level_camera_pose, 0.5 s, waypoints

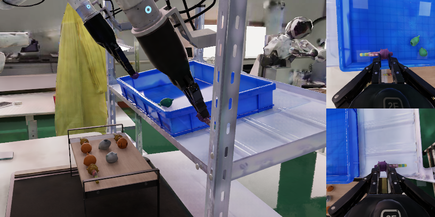R 89 216 740, 48 81 33, 36 16 -92, 14. L -114 212 1220, 56 82 7, 33 -15 -93, 16. Camera 620, 0 27 96, 100 0 0
R522554435548581533536516408014 L472553555556582507533485407016

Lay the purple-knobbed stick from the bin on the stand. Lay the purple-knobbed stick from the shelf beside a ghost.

R494566448535588532535519408007 L454561537544590501534485407008
